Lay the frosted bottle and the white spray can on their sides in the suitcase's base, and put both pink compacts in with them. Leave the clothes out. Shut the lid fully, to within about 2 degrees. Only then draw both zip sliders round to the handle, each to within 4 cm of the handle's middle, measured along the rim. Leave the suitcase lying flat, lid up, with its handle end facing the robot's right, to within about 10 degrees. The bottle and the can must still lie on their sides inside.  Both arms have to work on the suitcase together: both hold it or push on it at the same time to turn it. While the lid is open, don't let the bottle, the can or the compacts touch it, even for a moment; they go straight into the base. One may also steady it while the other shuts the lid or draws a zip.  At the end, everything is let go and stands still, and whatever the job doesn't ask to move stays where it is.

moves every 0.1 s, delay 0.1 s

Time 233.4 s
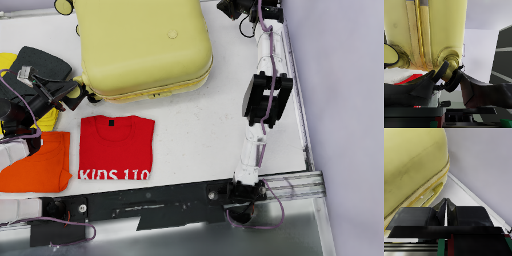C579 R520687399426536557562502578000 L416676320569503572500400504066

L490500491
L488500491
L487500494
L488500497502497501490
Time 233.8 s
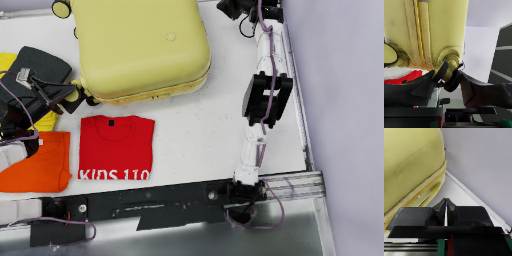C579 R520687399426536557562502578000 L415676317572504570500400505066

L488500498502497501490
L487500498502496501490
L487500499502495501490
L488500501502495501490
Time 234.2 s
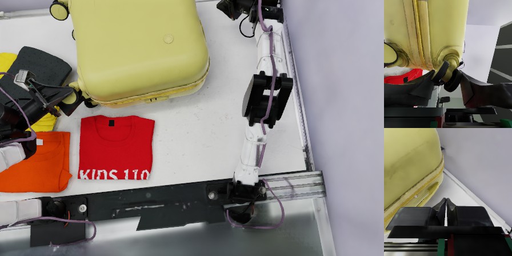C579 R520687399426536557562502578000 L414676315573504569500400505066

L490500503502495501490
L491500505502495501523
L492500505502495501523
L492500505502494500521
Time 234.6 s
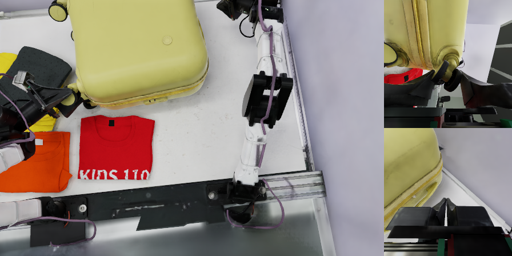C579 R520687399426536557562502578000 L413675313574503567501400504077

L492503509500492500500
L494505510498492499500
L494505511497493499500
L495504510497494499500
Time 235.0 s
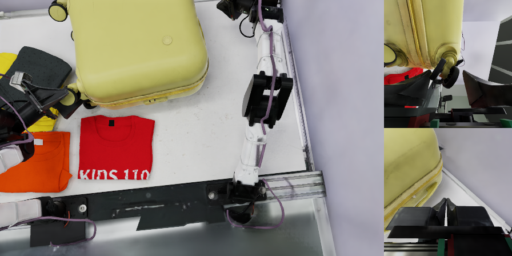C579 R520687399426536557562502578000 L412675313574501568501400501088

L496504508497495499500
L497504506497497499500
L499504503497498499500
L500504502
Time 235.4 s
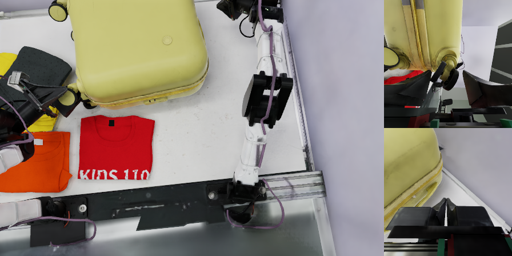C579 R520687399426536557562502578000 L411675315570502571501400501088

L501503500
L501503499
L501502499
hold
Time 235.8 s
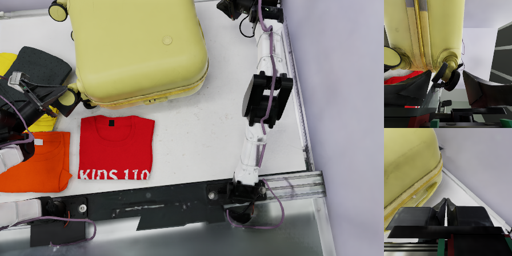C579 R520687399426536557562502578000 L411676315569502572501400502088

hold
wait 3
R498494500499502500500 L498499493500502500500
R497487499498503500500 L495499487500504500500
R492473498498505500500 L488499478501505500500
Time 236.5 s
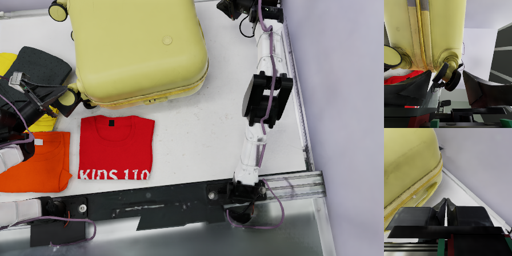C579 R519687399426536557562502578000 L411676315570503572500400504088

R489459496499508500500 L481497471501504500500
R490453496500509499500 L482494470503504501500
R489447495501510499500 L483491473505504502460
R490452494500510500500 L484493476506504503460
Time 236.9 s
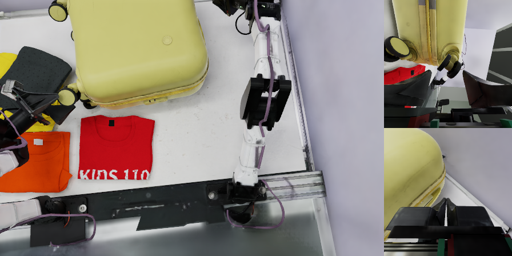C579 R515677398428535560564502577000 L404677309570503572499400506083

R491460494498511500500 L483497478506503503460
R488465493497511500500 L485505487506502504460
R484466493497511500500 L489509495508501504460
R482464493498511500500 L491513503509500505471
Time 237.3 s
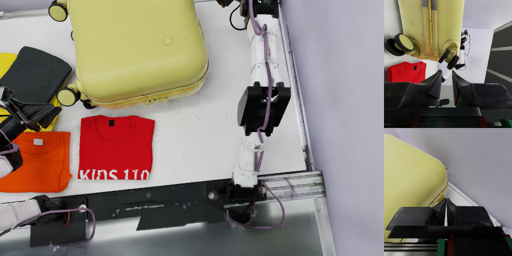C579 R509664395431534564568500573000 L398677305569502572499400504019

R476464492500511500500 L493520512506499504492
R473465492501511500500 L494520519504498503500
R473468492501511500500 L495519524504497503500
R470479493499511500500 L496513534505495504500
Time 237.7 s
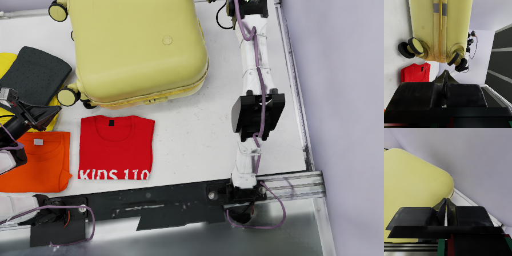C579 R499653392434533568572499570000 L396686308569503573497400507000

R469489495498511499500 L499508540505494504500
R469496496497511499500 L501504543505493504500
R467498495498511499500 L503502544504493504500
R468497493498511500500 L504501545503494503500
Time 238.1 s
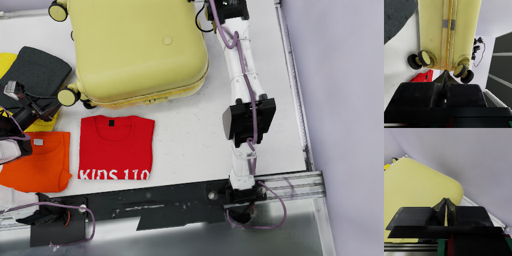C579 R485649388437533570574499567000 L396691318566505575498400509000

R468495492499511500500 L506500546502495503500
R468493493500511501500 L505500546501497502500
R468493494501511501500 L505501545
R468494494502511501500 L504501544500499501500
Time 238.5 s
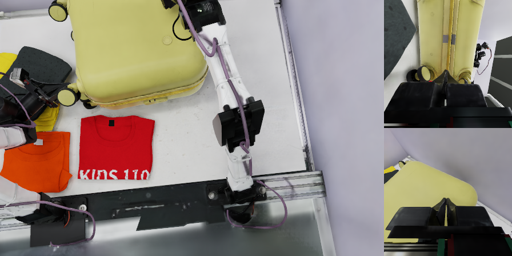C579 R471649383439535571576501565000 L398692330564505577499400508000

R469495493502511501500 L501500543500500501500
R469494493503511501500 L498499543500501501500
R469493492503511502500 L495498543500501501500
R482491498503510502500 L496498531
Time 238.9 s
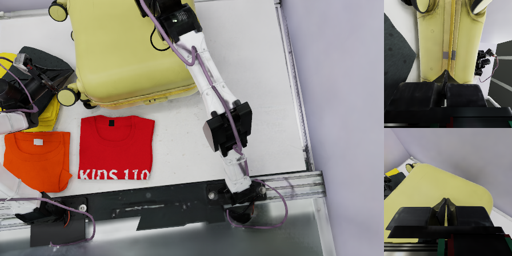C579 R457650378441536573578501563000 L398693343564506576499400508000

R483494498503509502500 L496499532499501500500
R482496498503508502500 L496499535
R478498497504508503500 L494498542500502501500
R482504498503507502500 L494497544
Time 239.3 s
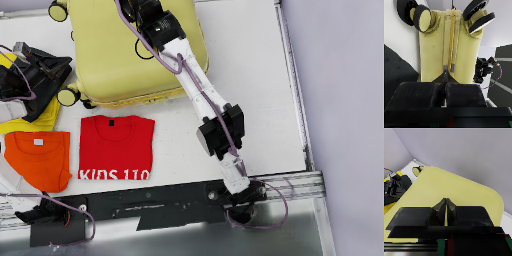C579 R448650374443535574579500561000 L395693354564506577499400509000

R485510498502505502500 L494497544500502500500
R494510502502505502500 L494497542
R502508506503506502500 L495498542500500499500
R505506508503506502500 L495497542500499498500
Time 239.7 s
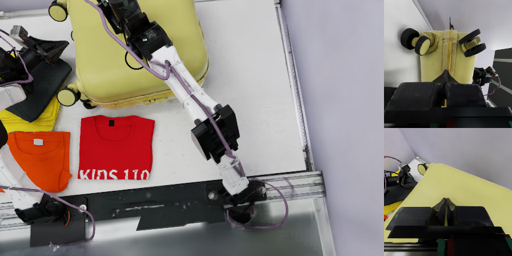C579 R441656369442537573578501562000 L392693368564506577499400508000

R507501509504506502500 L496495540
R508501509503506502500 L497495543501495498500
R508504509503506501500 L498495545501492498500
R508505509502506501500 L500495538501492498500
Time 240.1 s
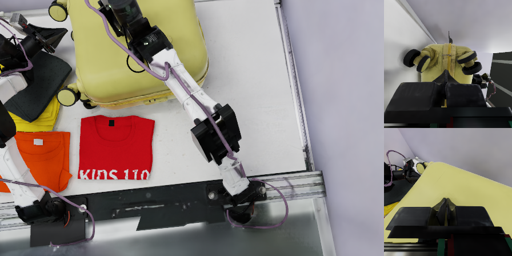C579 R441658370442535574579501562000 L389693380563504578498400507000

R508505509501506500500 L503496538501491498500
R508505509500506500500 L504496538501490498500
R509505508500506499500 L503494531501491499500
R509505508500506499500 L506493529502493500500
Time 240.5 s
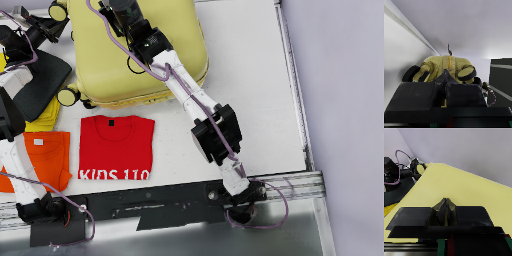C579 R441658370442533574579501561000 L390693391557503582495400506000

R509505508500506499500 L508492526502494500500
R507505507499505499500 L507490523503495500500
R505505505499504499500 L508492519502498500514
R502505503 L509492515502500500509
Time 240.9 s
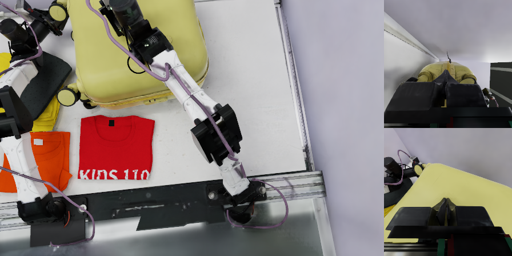C579 R442658371444533576581500559000 L392693398553502585495400505000

R501505502 L508491509503503501508
R500505501 L509492502503505501500
R499505500 L510493497502506500500
R499505500 L512492494503506500500
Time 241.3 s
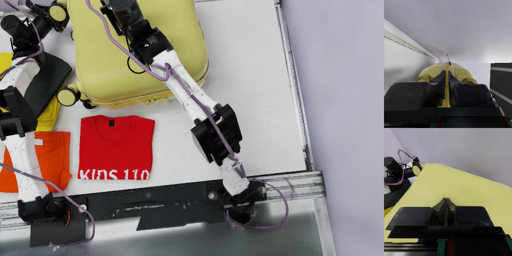C579 R442658371446533578582500557000 L393693401554502584495400505009

R499505500 L513492493503506501500
R499504500 L512491494503506501500
R499504500 L512491493503506501500
R499504500 L512492493503505501500
